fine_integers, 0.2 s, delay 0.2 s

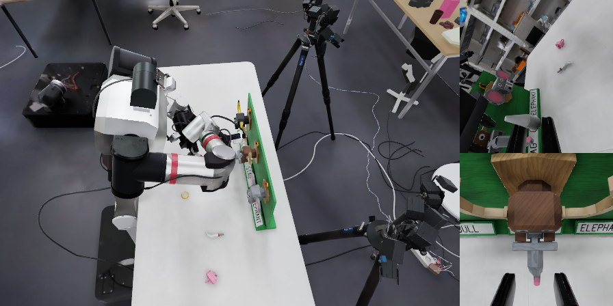R 322 39 220, 51 0 -86, -1 -100 0, 38. L 167 77 213, 26 -94 -21, -60 1 -80, 13. Camera 231 -695 1285, 7 57 -82, 99 -13 0
32189,3877,21997,-30290,112,-8267,3835,16700,7721,21272,9862,-20623,18238,1319

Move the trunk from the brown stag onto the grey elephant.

32513,3912,20737,-30508,-4,-8611,3768,16681,7738,21263,9871,-20633,18231,0
